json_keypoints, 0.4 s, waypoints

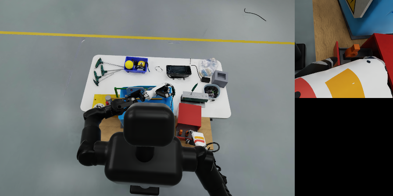R 230 -269 99, 34 74 -58, 94 -21 28, 24, tips -40 128 184, -44 175 203, -47 126 145, -65 132 133, -87 137 128. L 406 -149 375, -24 -93 27, 96 -26 -6, 17, tips 36 111 196, 39 165 208, 41 119 149, 61 124 139, 84 127 136. Camera -169 -10 1284, 50 2 -87, 6 -100 2
{"right": {"points": [189.2, -357.4, 168.7, 208.7, -264.0, 92.7, 250.4, -273.2, 105.0], "thumb": [-40.5, 127.9, 184.4], "index": [-43.7, 174.7, 202.6], "middle": [-46.5, 125.7, 145.0], "ring": [-65.0, 131.7, 132.8], "little": [-87.4, 136.8, 128.3]}, "left": {"points": [434.5, -37.1, 342.3, 424.1, -153.9, 374.1, 388.2, -144.2, 376.1], "thumb": [36.4, 111.1, 196.2], "index": [38.9, 164.7, 208.0], "middle": [41.2, 119.2, 149.2], "ring": [61.4, 124.0, 139.4], "little": [84.2, 126.9, 136.5]}}

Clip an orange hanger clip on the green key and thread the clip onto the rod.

{"right": {"points": [235.8, -340.9, 191.9, 223.6, -267.8, 94.0, 271.7, -256.0, 110.7], "thumb": [-40.4, 128.2, 184.3], "index": [-43.7, 174.4, 202.6], "little": [-87.4, 136.8, 128.4]}, "left": {"points": [434.7, -37.2, 342.3, 415.8, -151.7, 374.6, 396.6, -146.4, 375.7], "thumb": [36.4, 110.5, 196.3], "index": [38.9, 164.8, 208.0]}}
